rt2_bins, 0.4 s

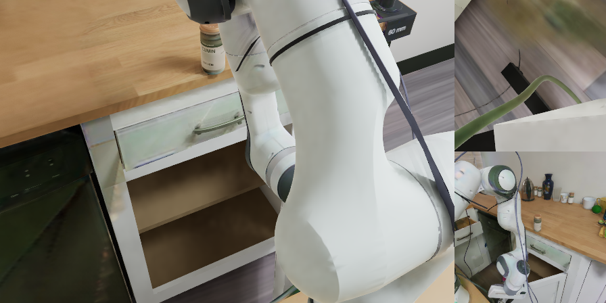R 171 -77 -305, -28 32 -91, 68 -60 -42, 49. Camera -171 270 595, 61 -30 -73, -45 -89 0

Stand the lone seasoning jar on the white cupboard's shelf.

0 129 126 134 128 128 128 80
